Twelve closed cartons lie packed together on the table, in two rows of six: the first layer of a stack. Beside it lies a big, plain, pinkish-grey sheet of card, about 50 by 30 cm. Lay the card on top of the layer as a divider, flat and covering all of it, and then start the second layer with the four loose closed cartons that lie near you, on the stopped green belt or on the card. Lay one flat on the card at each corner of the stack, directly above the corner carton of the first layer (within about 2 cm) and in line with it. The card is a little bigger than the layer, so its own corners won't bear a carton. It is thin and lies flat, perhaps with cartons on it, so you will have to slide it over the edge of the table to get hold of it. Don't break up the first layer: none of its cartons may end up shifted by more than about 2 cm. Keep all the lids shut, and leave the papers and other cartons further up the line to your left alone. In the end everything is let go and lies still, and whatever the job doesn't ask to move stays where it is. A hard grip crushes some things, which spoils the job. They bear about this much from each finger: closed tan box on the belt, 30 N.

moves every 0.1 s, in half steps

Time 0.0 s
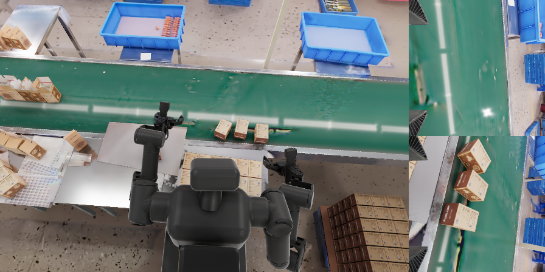C560 R592781389484558580598500520108e580768266 L456783452516559579598501479108e435770332

L484510476494492499500
L469518451486486499500
L462522440484484498500
L475510465492490499500
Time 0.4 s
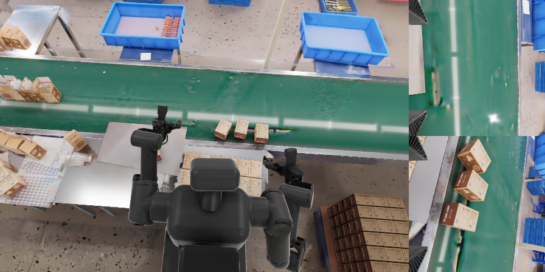C560 R592781389484558580598500520108e580768266 L452786444511565575599499486108e434771330

L464516460488486501500e445490491
L459520450484484500500
L448526437482480500500e456496478
L460520458488486501500
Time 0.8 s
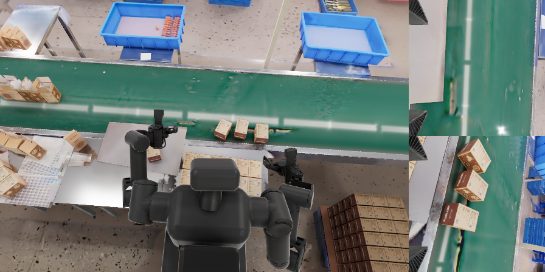C560 R592781389484558580598500520108e580768266 L446789434504572570600498497108e427770327

L466522461488488499500
L467522449486486499500
L460528440482482498500e486504475
L475520463488488499500e474498479
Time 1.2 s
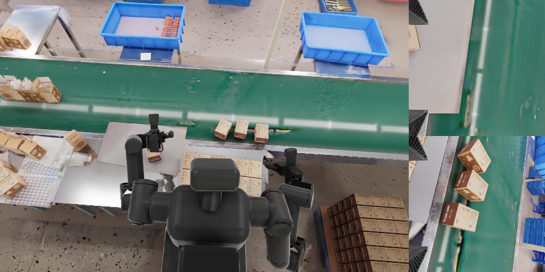C560 R592781389484558580598500520108e580768266 L439792425498578563600498507108e424771323

L471520463488490501500
L469522447486486501500
L463526442484484498500e452490459
L476518461488490499500e443482466
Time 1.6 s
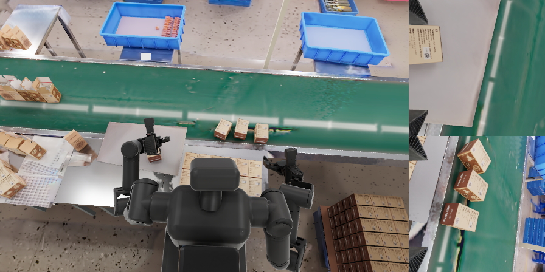C560 R592781389484558580598500520108e580768266 L434796417494583556599497515108e419770318

L475514467490492503500
L483514468492492501500
L481514468492494501500
L486512475494496499500e458478478
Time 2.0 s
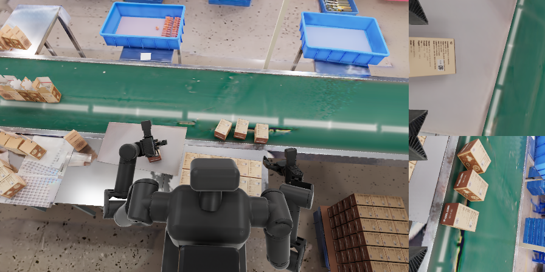C560 R592781389484558580598500520108e580768266 L430798410490586550598499521108e409766313

L488508481494496499500
L492508481496496502500
L493506485496496502500e465476489
L493506485e455468488
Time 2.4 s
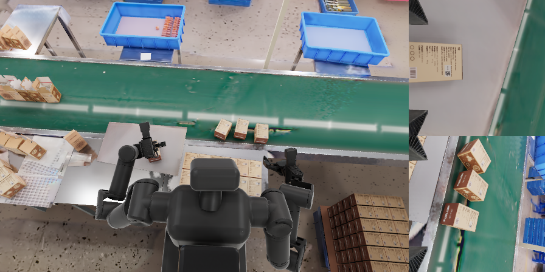C560 R592781389484558580598500520108e580768266 L428800407489587547597499524108e403763310

L489504485496498502500
L494508483
L495504491e478482496
Le480484498
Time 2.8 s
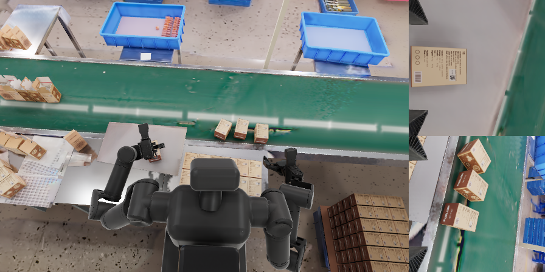C560 R592781389484558580598500520108e580768266 L427801405489588546597499525108e399759308

hold
hold
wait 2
L499528512498498500500
L496556522
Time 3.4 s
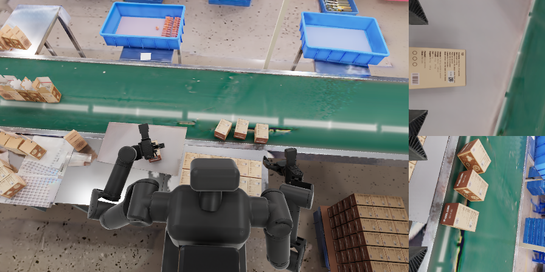C560 R592781389484558580598500520108e580768266 L426804407488588546597500526108e399759309

L496570526e503502508
L496544516e493494505
L495546510500498500492
L497558510500498500492
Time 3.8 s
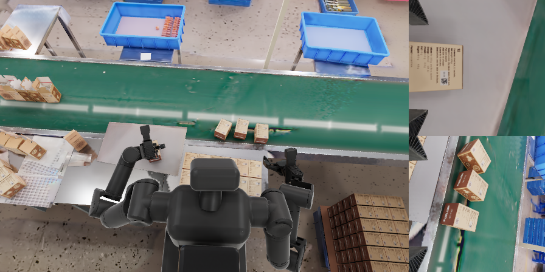C560 R592781389484558580598500520108e580768266 L425814411487588546596500526106e399759310

L500566504498500500488
L500550504498500500492
L498526502498500500484
L500508502500500500484
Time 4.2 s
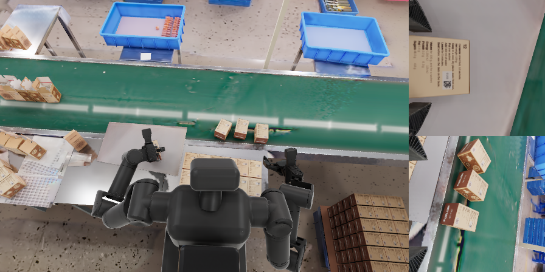C560 R592781389484558580598500520108e580768266 L425823411488589545597500526095e401761310

L500500502500500500484
L500500500500500500484
L500500500500500498484
L500500500500498500484
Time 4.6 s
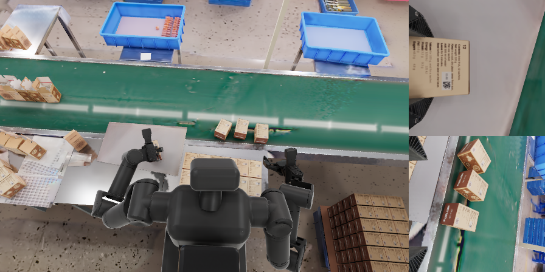C560 R592781389484558580598500520108e580768266 L425823411488588545597500526074e401761310

L500500500500498500484
L500500500500500500484
L500502500500500500484
L500502500500500500492
